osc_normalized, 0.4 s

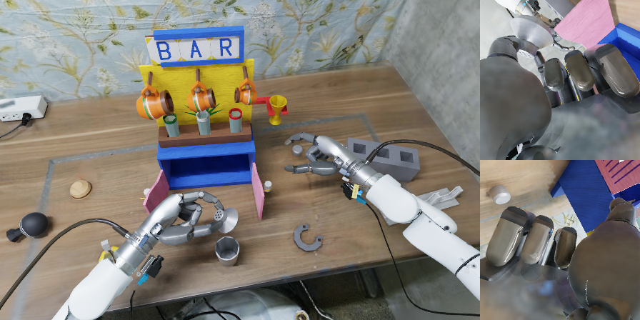R 548 -201 127, 26 79 -55, -96 30 -2, 66, tips -62 -122 237, -62 -204 238, -22 -139 139, -2 -145 133, 13 -153 127. L 388 12 196, -26 -95 -16, 96 -25 -11, 22, tips -51 154 216, -52 188 217, -21 150 135, -3 156 125, 14 163 110. Camera 108 26 793, 57 -12 -82, -20 -98 0

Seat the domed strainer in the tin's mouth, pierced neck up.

[0.223, -0.219, -0.180, -0.245, 0.133, -0.025, -0.46, 0.000, 0.000, 0.000, 0.000, 0.000, 0.000, 0.000, 0.000, 0.000, 0.000, 0.000, 0.000, 0.000, 0.000, 0.000, -0.042, -0.015, -0.107, 0.279, -0.074, 0.014, 1.00, 0.000, 0.000, 0.000, 0.000, 0.000, 0.000, 0.000, 0.000, 0.000, 0.000, 0.000, 0.000, 0.000, 0.000, 0.000]
